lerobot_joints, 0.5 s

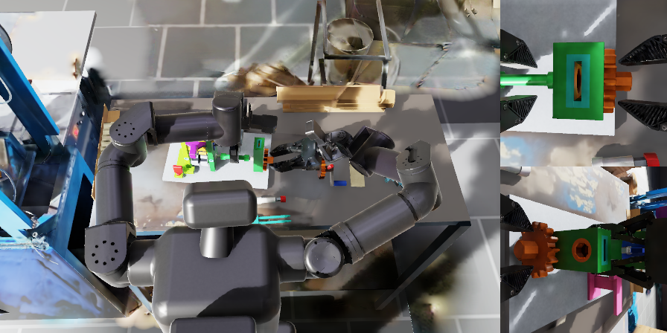R joints 66 -118 -32 -97 -70 -22 43, 440 -157 63, 10 86 -49, 99 -11 0, 41. L joints -99 8 -96 -91 23 75 -71, 454 -32 70, -2 1 -100, -99 12 2, 33. Camera -323 -65 1276, 52 -1 -85, -2 -100 0
{"right_j1.pos": 65.5, "right_j2.pos": -117.9, "right_j3.pos": -32.4, "right_j4.pos": -96.5, "right_j5.pos": -70.3, "right_j6.pos": -22.5, "right_j7.pos": 43.1, "right_grip.pos": 40, "left_j1.pos": -99.3, "left_j2.pos": 7.9, "left_j3.pos": -95.7, "left_j4.pos": -90.8, "left_j5.pos": 22.8, "left_j6.pos": 75.2, "left_j7.pos": -71.0, "left_grip.pos": 32}

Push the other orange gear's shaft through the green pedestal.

{"right_j1.pos": 58.0, "right_j2.pos": -111.2, "right_j3.pos": -30.3, "right_j4.pos": -93.1, "right_j5.pos": -67.1, "right_j6.pos": -20.2, "right_j7.pos": 54.8, "right_grip.pos": 68, "left_j1.pos": -108.0, "left_j2.pos": 7.9, "left_j3.pos": -95.1, "left_j4.pos": -90.5, "left_j5.pos": 24.2, "left_j6.pos": 74.7, "left_j7.pos": -78.1, "left_grip.pos": 33}
